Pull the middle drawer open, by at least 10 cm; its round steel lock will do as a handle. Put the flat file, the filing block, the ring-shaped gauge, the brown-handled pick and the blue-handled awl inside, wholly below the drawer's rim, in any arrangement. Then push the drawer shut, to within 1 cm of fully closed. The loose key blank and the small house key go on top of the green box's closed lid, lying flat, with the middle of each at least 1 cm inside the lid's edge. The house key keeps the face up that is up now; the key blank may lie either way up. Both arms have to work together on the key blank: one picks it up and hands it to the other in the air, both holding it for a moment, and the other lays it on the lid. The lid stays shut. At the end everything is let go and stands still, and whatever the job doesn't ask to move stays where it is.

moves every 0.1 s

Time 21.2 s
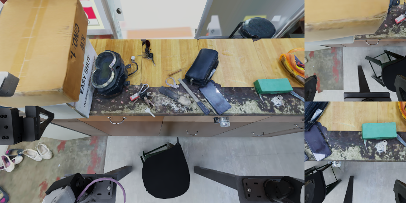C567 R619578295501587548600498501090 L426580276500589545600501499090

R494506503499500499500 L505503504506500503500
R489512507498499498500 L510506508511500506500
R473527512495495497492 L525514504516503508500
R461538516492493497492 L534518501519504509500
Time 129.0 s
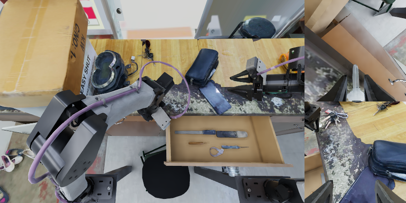C567 R571612315424557531538502592047 L498654298500600501430501429019

L496506497498498502491
L496506496498498502493
L497506497498498501494
L497506498499498501495
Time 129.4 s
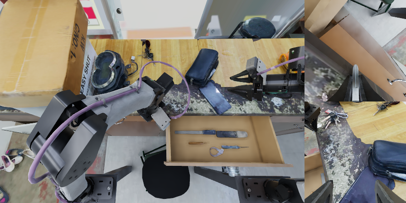C567 R571612315424557531538502592047 L498654297500600500430500429007

L498506498499498501495
L498506498499498501495
L498506498499498501495
L498506498499498501505
L498506498
L498506498
L498506498
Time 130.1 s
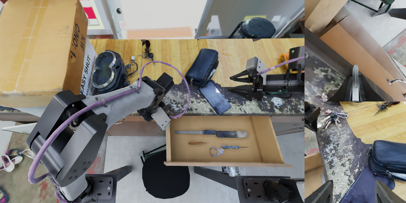C567 R571612315424557531538502592047 L498654297500600500430500428006

L498506498
L498506498
L498506498
L498506498
L496489495498500502500
L494471492497500503500
L503452492494499495500
L516433495493497486500
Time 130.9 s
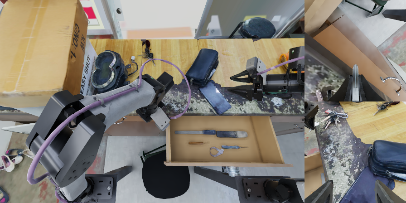C567 R571612315424557531538502592047 L497650295499600495431496428006

L532428505489492469500
L541432509485488457500
L540442511480485451500
L540447510478484449500
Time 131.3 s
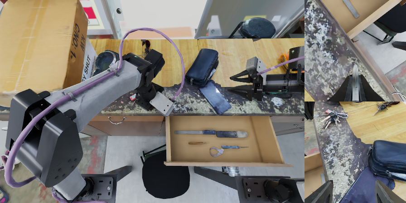C567 R571612315424557531538502592047 L504636300529595487441507420006

L544444514479484446500
L546441518480485444500
L543443519482486447500
L537448518483488450500
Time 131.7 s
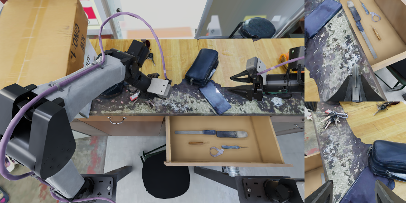C567 R571612315424557531538502592047 L513624306575564481466512407006

R485492505506497508500 L531453515486490457500
R470484509511494517500 L526454514489492462500
R454485505512490524500 L521454513493494468500
R446487501512487527500 L518452512497496472500
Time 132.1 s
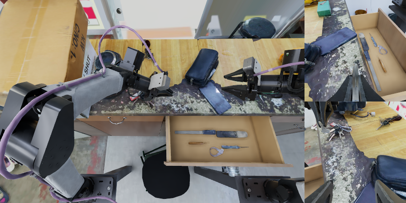C567 R565611316417547531534500594047 L519622309591539483481503402006

R448491499510487526500 L514450510500497475500
R453494499508489524500 L512450508502498477500
R459493499508490521500 L510450506503498478500
R462490499508491520500 L510451505504499479500
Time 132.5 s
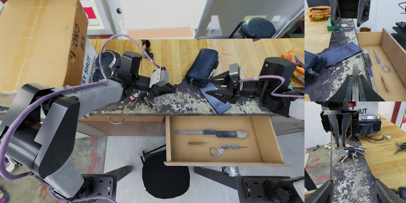C567 R549612313405525521522502597047 L522618311597522488489497401006

R465490498508492519500 L509453503505499480500
R468491497508493518500 L508457503504499481500
R473501496504494514500 L507472501502500485500
R477509496501495510500 L508487499500501489500
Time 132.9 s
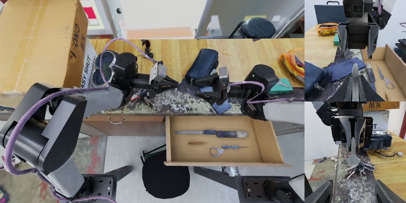C567 R539613312401508513513501599047 L523610313599507493493496400006

R486508498500497506500 L507491496501501493500
R493503500501499504500 L505489496503502494500
R497498502502501503500 L504486497505501495500
R498499502 L503487499506501496500
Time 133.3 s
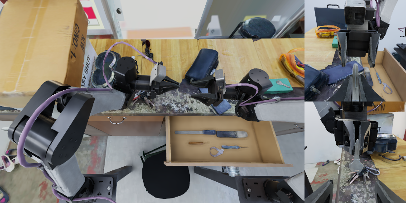C567 R535614311401504510510502600047 L524610312600503493493493401006

R498502502 L503490499506501497500
R498504502 L503492499505501497500
R499505502 L503492498505501498500
R499506502 L503492498505501498500
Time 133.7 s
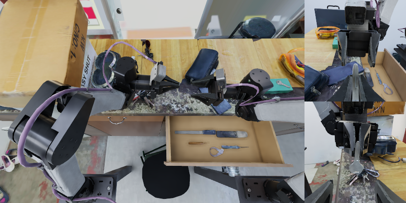C567 R535613311400503510510501600047 L524610312600503493493493400006

R499506502 L503492498505501498500
R499506502 L503492499505501498500
R499506502 L503492498505501498500
R499506502 L503492498505501498500
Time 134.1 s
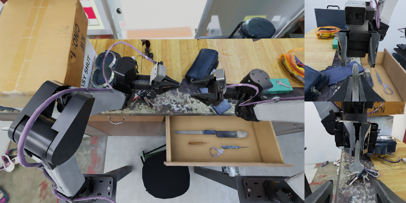C567 R535613311400502509510501600047 L524610312600503493493493400006

R499505502 L503492498505501498500
R500503502 L503492498505501498500
L503492498505501498500
L503492499505501498500
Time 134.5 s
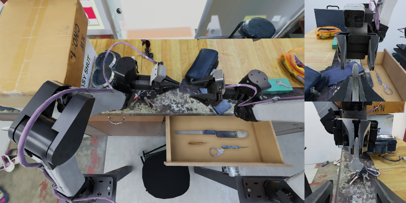C567 R535615311401503510510502600047 L524610312600502492492494400006

L502493499504501498500
L501494500504500498500
L500494501503500499500
L501495501
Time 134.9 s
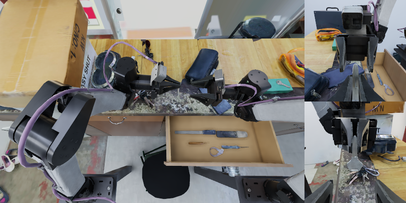C567 R535615311401503510510501599047 L524609312600502492492496400006

L500496501
L501496501
L501496501
L501496501
L501496501
R491501503499501499500 L500496501
R482501506499502499500 L501496501
R472501507 L501496501
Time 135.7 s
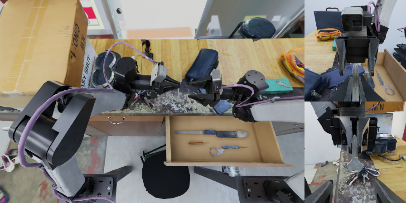C567 R532616311401503511511502599047 L525609312600502492492497400006

R467499508 L500496501
R472497507500501500500 L500496501
R477497505500500500500 L500496501
R487497505 L500496501
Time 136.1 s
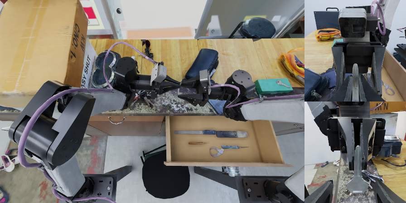C567 R524616311401504510510502599047 L525609312600502492492497400006

R493497505 L500496501
R497497505 L500496501
R498497505 L500496501
R498497503500500500495 L500496501
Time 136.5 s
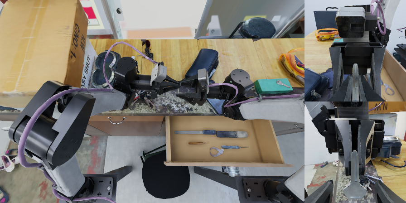C567 R522616312401504510510502599046 L525609312600502492492496400006

R498499502500500500495 L500496501
R499499502500500500492 L500496500
R499498501500500500492 L500497500
R499498501501500501492 L500497500
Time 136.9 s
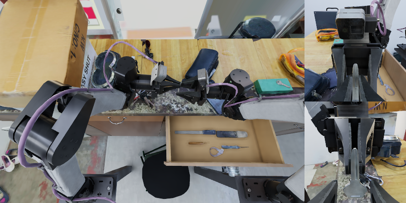C567 R522616312401504511511502599035 L525609312600502492492497400006

R499498501501500501492 L500497500
R498497501501499501492 L500497500
R499497501501499501492 L500497500
R499495501501499501492 L500498500
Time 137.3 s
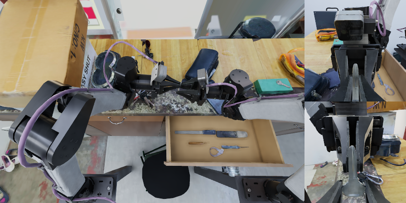C567 R522616312401504511511503599025 L525609312600502492492497400006

R498495500502499501492 L500497500
R499495500502499501492 L500497500
R499495500502499501495 L500497500
R499495501502499501506 L500497500
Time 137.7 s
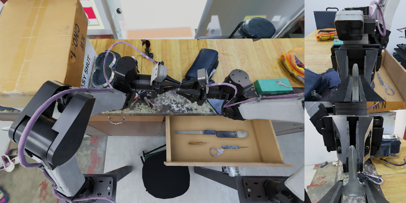C567 R522616312401504511511503599024 L525609312600502492492497400006

R498495500 L500497500
R499495500 L500497500
R499495501 L500497500
R499495501 L500497500
R499495501 L500498500
R499496500 L500498500
R499496500
R499496500
R499496500
R499496500
R499497500
R499497500
R499497500
R499498500
R499498500
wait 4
